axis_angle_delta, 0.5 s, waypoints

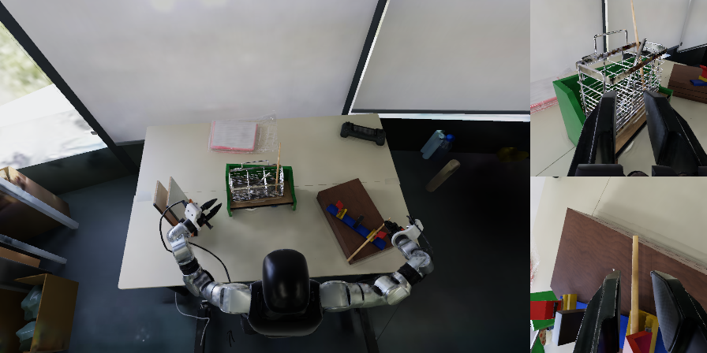R 264 -414 112, 76 5 -65, -52 -54 -66, 21. L 317 215 248, 68 -73 -1, -73 -68 2, 21. Camera -99 42 1175, 49 0 -87, -3 -100 -2

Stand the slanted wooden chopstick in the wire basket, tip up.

right position: 0.8 0.2 -1.1; rotation: -0.94 0.31 -0.16 0.6; gripper: 2.2
left position: 0.0 0.0 0.0; rotation: -0.94 0.34 -0.05 0.1; gripper: 2.2
